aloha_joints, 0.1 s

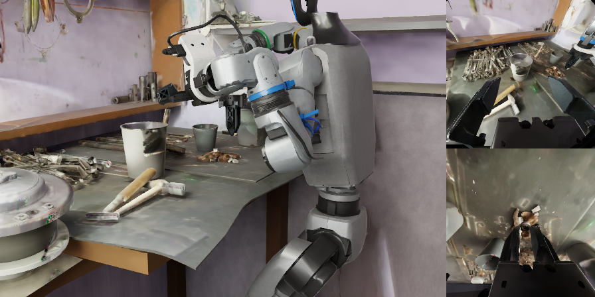R joints -110 -40 95 1 1 -37 65, 240 -32 74, 0 -1 -100, -25 97 -1, 16. L joints 15 44 91 -45 -38 82 -77, 166 269 191, 88 -39 -27, -39 -92 7, 82. Camera -367 951 272, 53 -82 -21, -84 -54 -1
[0.266, 0.775, 1.595, -0.792, -0.664, 1.424, -1.349, 1.00, -1.913, -0.706, 1.664, 0.012, 0.025, -0.648, 1.138, 0.20]

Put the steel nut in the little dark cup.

[0.266, 0.775, 1.595, -0.792, -0.664, 1.424, -1.349, 1.00, -1.909, -0.740, 1.622, -0.035, 0.187, -0.307, 1.246, 0.11]
